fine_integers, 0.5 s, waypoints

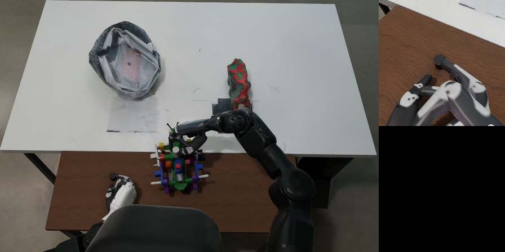R 453 16 175, -79 57 -23, 57 82 3, 20, tips -74 91 151, -80 134 160, -83 101 130, -110 121 131, -96 103 84. L 400 207 31, 58 39 -72, 53 -85 -3, 32, tips 65 95 155, 70 149 160, 74 111 130, 101 133 132, 88 112 84. Camera 28 -40 1102, 49 2 -87, 5 -100 1
45298,1634,17461,-5295,-17504,-4636,1968,-7381,9142,15099,-8026,13415,16033,-8275,10145,12960,-11030,12091,13083,-9645,10329,8438,40033,20696,3127,-26119,-7405,-10437,3241,6530,9542,15479,6954,14888,16013,7382,11094,13010,10119,13273,13221,8836,11167,8362

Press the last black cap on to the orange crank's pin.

45306,1618,17468,-5277,-17511,-4636,0,-7384,9131,15102,-8018,13362,16020,-8277,10147,12963,-11026,12081,13079,-9645,10329,8438,40909,21718,4267,-29057,-3814,-7550,4060,6533,9489,15492,6957,14929,16020,7375,11086,12999,10117,13268,13219,8835,11167,8361
